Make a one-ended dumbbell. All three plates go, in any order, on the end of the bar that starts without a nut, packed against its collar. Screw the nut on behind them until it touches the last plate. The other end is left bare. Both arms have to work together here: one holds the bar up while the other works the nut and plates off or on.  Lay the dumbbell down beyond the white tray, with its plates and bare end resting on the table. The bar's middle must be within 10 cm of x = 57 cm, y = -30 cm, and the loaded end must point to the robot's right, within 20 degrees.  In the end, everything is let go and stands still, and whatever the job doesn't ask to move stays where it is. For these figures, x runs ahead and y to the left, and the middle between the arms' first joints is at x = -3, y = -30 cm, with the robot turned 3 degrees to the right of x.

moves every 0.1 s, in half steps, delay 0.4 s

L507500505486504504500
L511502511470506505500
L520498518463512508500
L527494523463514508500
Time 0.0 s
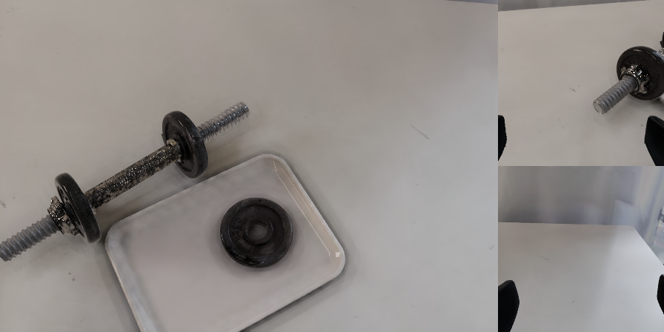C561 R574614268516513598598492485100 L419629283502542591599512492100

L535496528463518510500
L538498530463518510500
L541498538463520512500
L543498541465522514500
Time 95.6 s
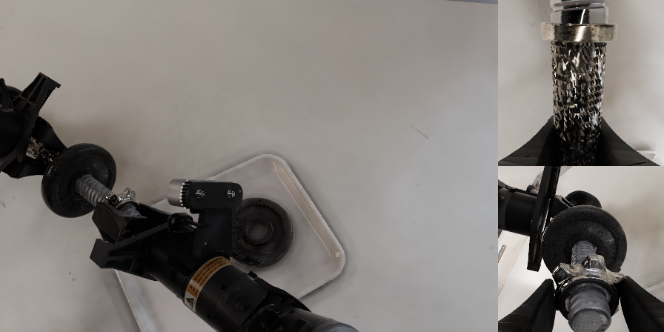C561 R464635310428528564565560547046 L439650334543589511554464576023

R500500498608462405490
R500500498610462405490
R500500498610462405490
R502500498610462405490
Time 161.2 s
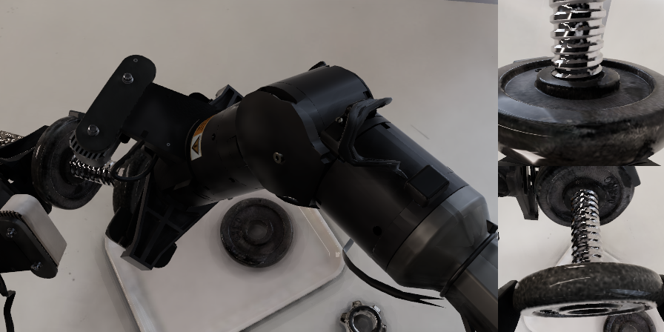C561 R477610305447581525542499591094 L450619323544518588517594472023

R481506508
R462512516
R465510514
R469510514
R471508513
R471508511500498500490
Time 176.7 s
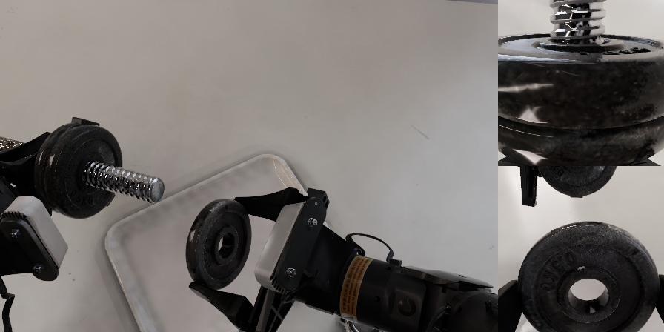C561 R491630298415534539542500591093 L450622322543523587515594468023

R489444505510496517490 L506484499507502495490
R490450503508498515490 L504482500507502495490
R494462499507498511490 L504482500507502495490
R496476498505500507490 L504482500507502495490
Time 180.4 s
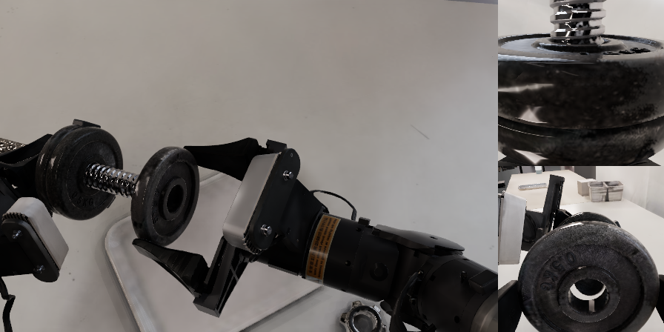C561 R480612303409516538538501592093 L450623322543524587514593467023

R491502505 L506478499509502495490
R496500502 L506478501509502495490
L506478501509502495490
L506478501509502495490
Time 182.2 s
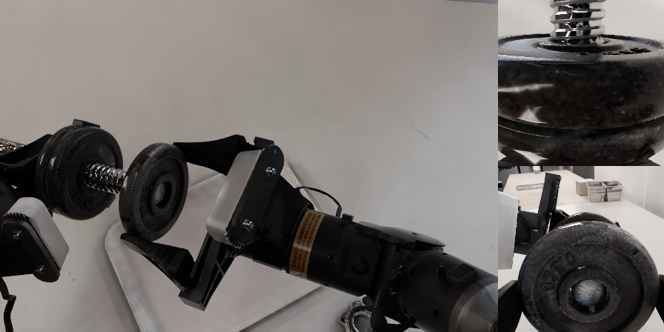C561 R477613305409516539539500592093 L450623322543524587514593468023

R467504514502500502490 L506478501509502495490
R471504511 L506478501509502495490
R479502508 L506478501509502495490
R487500506 L504478502509502495490
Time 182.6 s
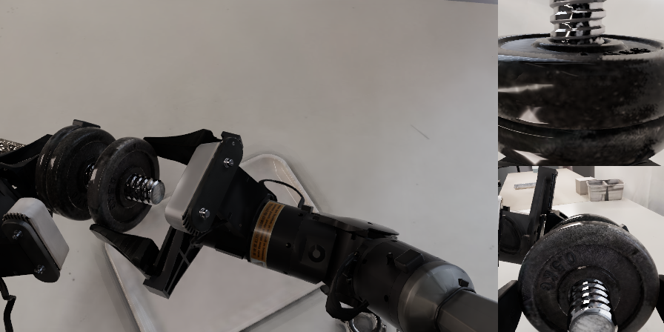C561 R468616309409516539539501592093 L450623322543524587514594468023

R491502505 L504478502509502495490
R494502503 L504478502509502495490
R496504502 L506478501509502495490
R498506500 L506478501509502495490
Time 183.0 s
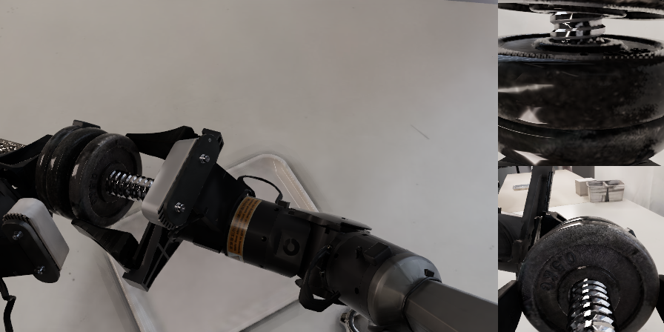C561 R465617310409515539540500592093 L450623322542524587514594468023

R500508500 L506476501509502495490
R500510500 L504476502509502495490
R500510500 L504476502509502493490
R500512498498498498490 L506476501509502493490
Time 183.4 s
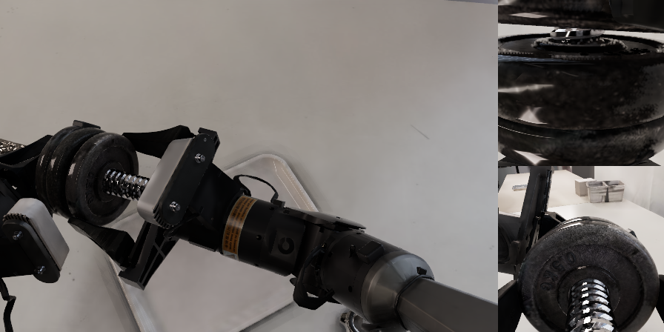C561 R464617311409515539540500592093 L450623322542524587514593467023

R502514498 L506474501509502493490
R502516500 L506474501509502493490
R502518500 L506474501509502493490
R502520500 L506474501511502493490
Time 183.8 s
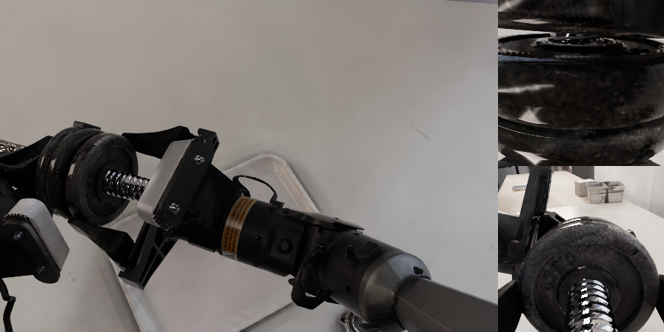C561 R464618311409514539540500592093 L449623322542525587514593467023

R502522498 L506474501511502493490
R504520498 L506472501511504493490
R504520500 L506472501511504493490
R504520500497500494490 L508470501513504492490
R504520500497500494490 L508470503513502494490
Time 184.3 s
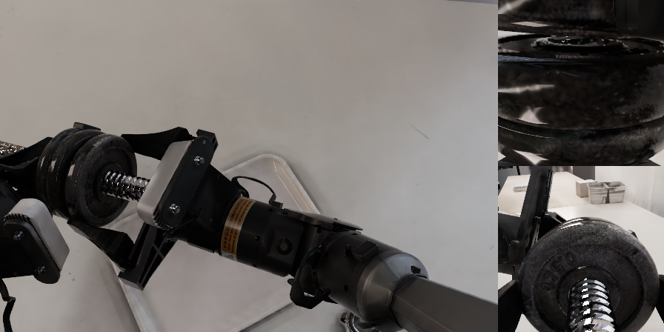C561 R463618311409514539539500592093 L449624322542526587514593466023

R504520500497500494490 L508470503513502494490
R504518500497500494490 L506470503513502494490
R504518500 L506470503513502494490
R504516498 L506470503513502492490
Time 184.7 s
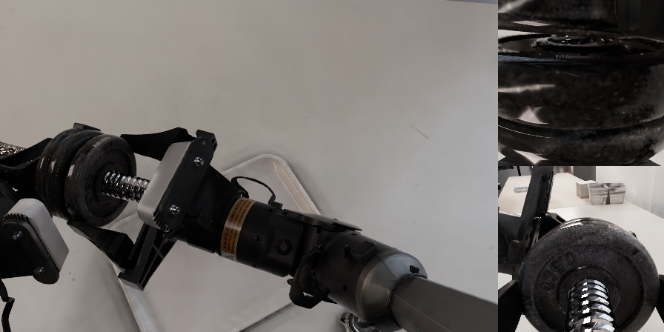C561 R463618311409513539539500592093 L449624322542526587514593465023

R502514498 L506470503513502492490
R502514498 L506468503513502492490
R502512498 L508468503513502490490
R502510498 L508466503513502490490
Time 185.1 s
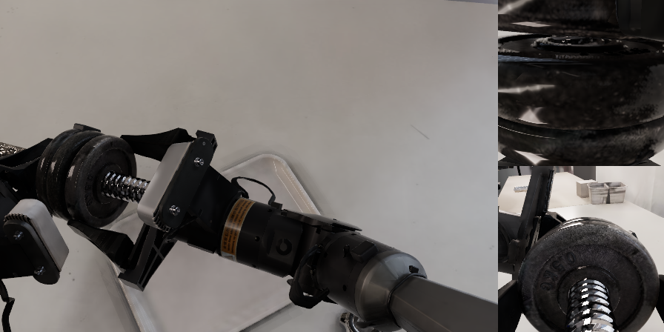C561 R463619311409514539539500592093 L449624322542526587513593465023

R502508498 L506466503513502490490
R502508500 L506466503513502490490
R502506500 L506464503515502490490
R502506500 L506464503515502490490
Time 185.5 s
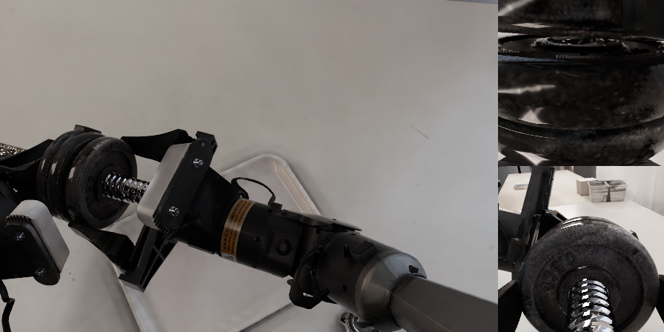C561 R463619311409515538539499592093 L449625322542527587512593465023

R502504500 L506464503515502490490
L506464503515502488490
L508462503515502488490
L509460505515502488490
L509462505515502488490
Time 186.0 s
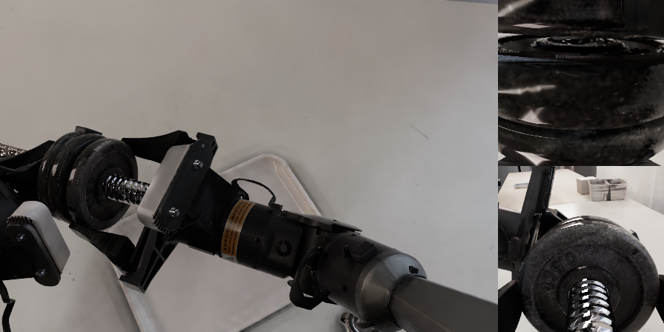C561 R463620310409515538539499592093 L449625322542528586511593465023

R500502502500502500514 L507462505515502488490
R500500502500502500508 L507460505515502488490
R500500502500502500506 L507460505515502488490
L509460505515502488490
L509458505517502486490
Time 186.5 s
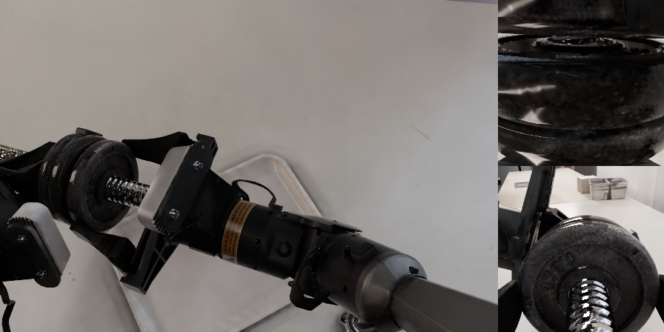C561 R464620310409515538539499592094 L449625321542528586511593465023

L509458505517502486490
R527496491 L509456505517502486490
R556490478 L509456505517502486490
R554484478 L509456505517502486490
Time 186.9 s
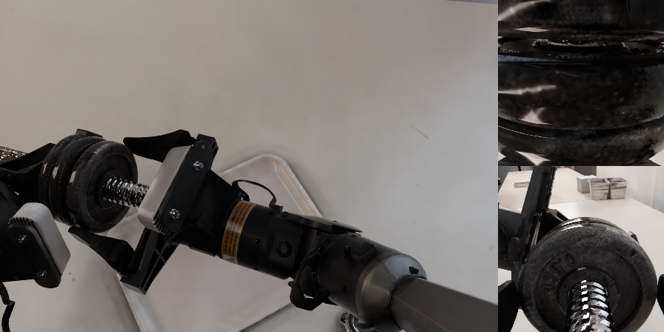C561 R464620310409515538539500592099 L449626321542529586511593464023

R560474477 L509456505517502488490
R565472472504496504500 L509456505517504488490
R555476474502496504500 L509456505517504488490
R557478473504498502500 L511456505517504486490
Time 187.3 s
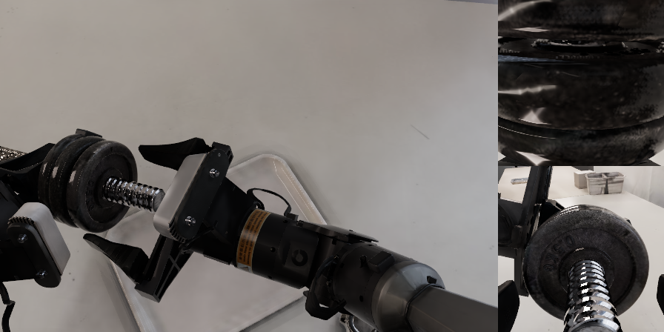C561 R470621308410518540541501591099 L449626321541529586511593464023

R565480470504500500500 L511456505517504486490
R563492473509506487500 L511456505517502486490
R556504478515512476500 L511456505517502486490
R548518482518516466500 L511456505517504486490
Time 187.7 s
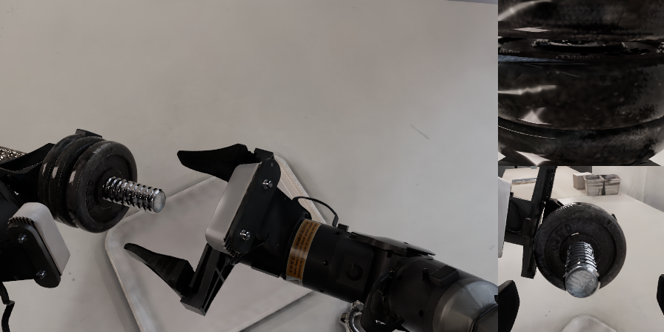C561 R480618304410517540541499591099 L449626321542529586510593464023

R547528489520520460500 L511456505517504486490
R547530491517520458500 L511456505517504486490
R545532489517518456500 L511456505517504486490
R547532489515514454500 L511456505517504486490
